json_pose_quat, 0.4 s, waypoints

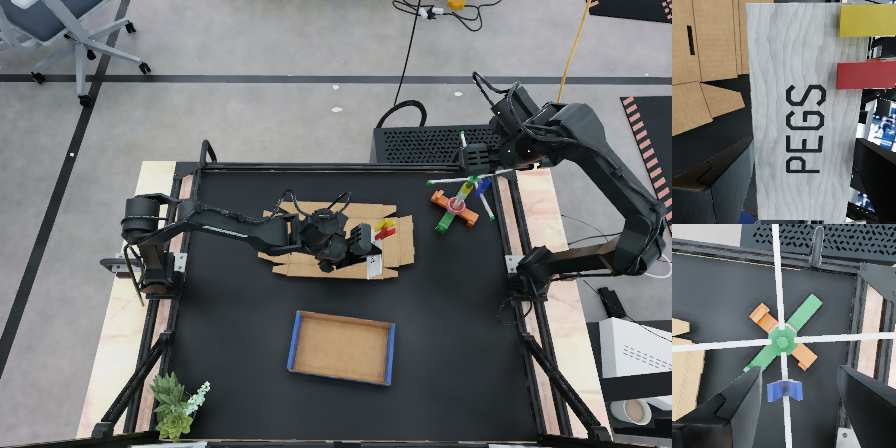R 199 -325 276, 35 8 -93, 14 -99 -3, 40. L 37 -58 137, 0 -86 -50, 0 -50 86, 54. Camera -294 19 1025, 42 0 -91, 1 -100 0
{"right": {"position": [0.199, -0.325, 0.276], "rotation": [0.029, -0.981, -0.066, -0.179], "gripper": 0.040}, "left": {"position": [0.037, -0.058, 0.137], "rotation": [0.498, 0.867, -0.002, 0.000], "gripper": 0.054}}

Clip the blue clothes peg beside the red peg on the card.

{"right": {"position": [0.186, -0.319, 0.231], "rotation": [0.012, -0.986, -0.099, -0.134], "gripper": 0.042}, "left": {"gripper": 0.012}}
